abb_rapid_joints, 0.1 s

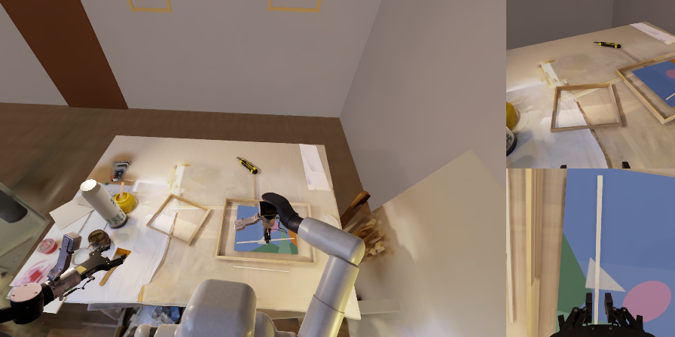R joints 119 24 -129 -87 48 36 62, 446 -119 59, 0 0 -100, 99 14 0, 16. L joints 79 42 -111 -122 -66 51 -58, 256 435 265, 77 -30 -57, -37 -93 -1, 71. Camera -44 -60 1093, 66 2 -75, 5 -100 2
T_ROB_R: MoveAbsJ [119.2,23.6,-129.0,-86.5,48.2,36.5,61.7], vmax, fine, tool0;
T_ROB_R: g_MoveTo 15.8;
T_ROB_L: MoveAbsJ [79.5,41.7,-110.5,-122.4,-65.6,51.3,-58.0], vmax, fine, tool0;
T_ROB_L: g_MoveTo 70.6;

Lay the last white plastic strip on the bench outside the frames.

T_ROB_R: MoveAbsJ [117.3,23.7,-129.0,-86.5,48.1,36.6,59.9], vmax, fine, tool0;
T_ROB_R: g_MoveTo 17.3;
